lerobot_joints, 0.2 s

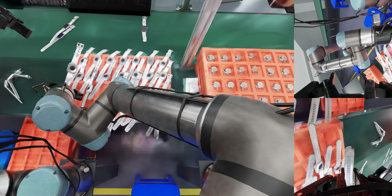R joints 147 -66 105 -172 -106 67, 348 331 166, 59 39 -71, 10 83 54, 21. L joints 97 -81 71 -18 -137 91, 342 288 467, -50 -80 -33, 48 6 -88, 59. Camera 75 -5 710, 39 1 -92, 1 -100 -1
{"right_j1.pos": 146.6, "right_j2.pos": -65.7, "right_j3.pos": 105.5, "right_j4.pos": -172.1, "right_j5.pos": -105.7, "right_j6.pos": 67.0, "right_grip.pos": 24, "left_j1.pos": 97.4, "left_j2.pos": -81.0, "left_j3.pos": 71.2, "left_j4.pos": -18.3, "left_j5.pos": -136.7, "left_j6.pos": 90.8, "left_grip.pos": 67}

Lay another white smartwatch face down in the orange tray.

{"right_j1.pos": 145.5, "right_j2.pos": -67.0, "right_j3.pos": 102.6, "right_j4.pos": -150.7, "right_j5.pos": -106.2, "right_j6.pos": 67.2, "right_grip.pos": 0, "left_j1.pos": 97.4, "left_j2.pos": -81.0, "left_j3.pos": 71.2, "left_j4.pos": -18.3, "left_j5.pos": -136.7, "left_j6.pos": 90.8, "left_grip.pos": 67}
